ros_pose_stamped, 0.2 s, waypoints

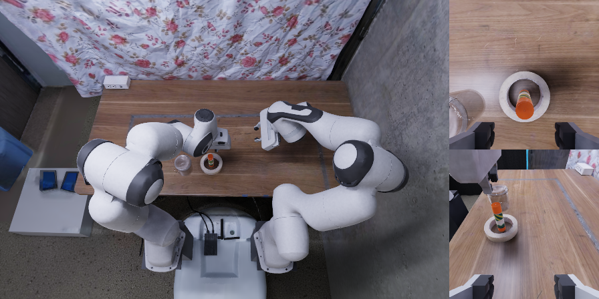R 437 -172 179, 0 70 -71, 100 0 0, 50. L 358 50 168, 1 0 -100, 0 -100 0, 51. Camera -198 -36 1257, 46 1 -89, 1 -100 -1
right_pose: {position: {x: 0.4374, y: -0.1717, z: 0.1790}, orientation: {x: -0.654, y: -0.654, z: -0.271, w: 0.268}}
right_gripper: {position: 0.0497}
left_pose: {position: {x: 0.3580, y: 0.0503, z: 0.1684}, orientation: {x: 1.000, y: 0.001, z: 0.003, w: 0.000}}
left_gripper: {position: 0.0513}

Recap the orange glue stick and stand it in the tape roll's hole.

right_pose: {position: {x: 0.4377, y: -0.1714, z: 0.1794}, orientation: {x: -0.654, y: -0.654, z: -0.271, w: 0.268}}
right_gripper: {position: 0.0509}
left_pose: {position: {x: 0.3580, y: 0.0483, z: 0.1884}, orientation: {x: 1.000, y: 0.001, z: 0.000, w: -0.001}}
